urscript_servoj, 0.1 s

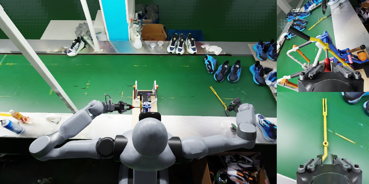R joints 19 14 -86 47 60 -8 -37, 491 -762 46, 54 -10 -84, 33 -89 32, 22. L joints 142 -4 -104 -133 -36 5 37, 350 109 269, 32 -75 -57, -88 -1 -48, 16. Camera -192 33 1330, 54 2 -84, 3 -100 -1
servoj([0.3306, 0.2375, -1.5080, 0.8230, 1.0436, -0.1337, -0.6437]) # right
rq_move(192) # right
servoj([2.4752, -0.0784, -1.8101, -2.3186, -0.6312, 0.0846, 0.6527]) # left
rq_move(208) # left

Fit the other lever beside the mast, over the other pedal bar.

servoj([0.2429, 0.3408, -1.5151, 0.6819, 1.1152, -0.0816, -0.6682]) # right
rq_move(194) # right
rq_move(255) # left
